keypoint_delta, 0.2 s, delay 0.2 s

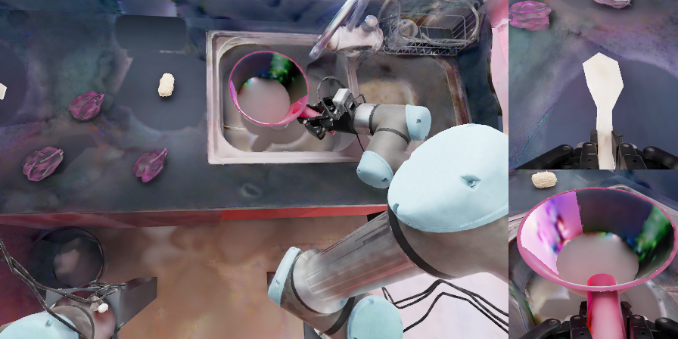R 249 830 371, -58 73 35, 52 0 86, 37. L -599 758 442, 18 96 -22, -74 -2 -67, 19. Camera 987, 12 96 24, 99 -12 0

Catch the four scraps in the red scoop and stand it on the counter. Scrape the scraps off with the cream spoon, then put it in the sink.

R441399410526501545490501479 L579438430501510551454509538
